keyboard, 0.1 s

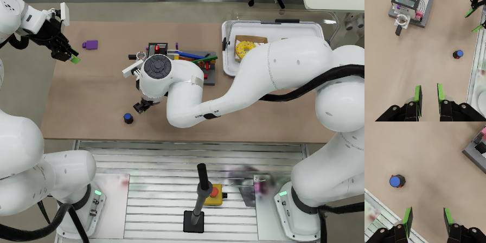R -122 941 497, -17 97 20, 76 0 65, 56. L -375 810 617, 48 87 -3, 29 -19 -94, 30. Camera 1051, 0 91 42, 100 0 0

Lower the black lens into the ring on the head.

R> a13 f3 s3 q2 L> a4 r2 s2 j1
